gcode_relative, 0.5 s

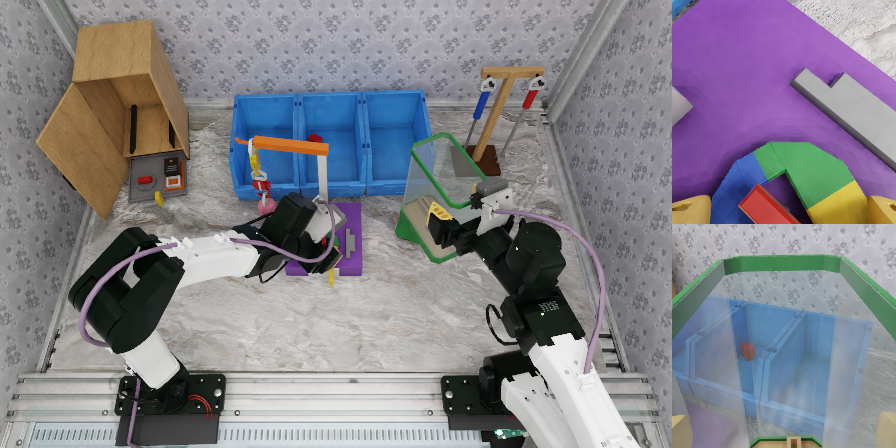R 273 -209 274, 90 42 -12, 42 -91 0, 76. L 300 21 60, 43 -49 -76, -75 -66 -1, 60. Camera -153 -5 943, 49 0 -87, 0 -100 0

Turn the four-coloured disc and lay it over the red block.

T1 G91 G1 X0.0 Y0.0 Z0.0 A0.0 B0.0 C0.0 S34.8
T2 G91 G1 X-5.5 Y-4.2 Z-0.7 A0.2 B0.6 C10.4 S54.5
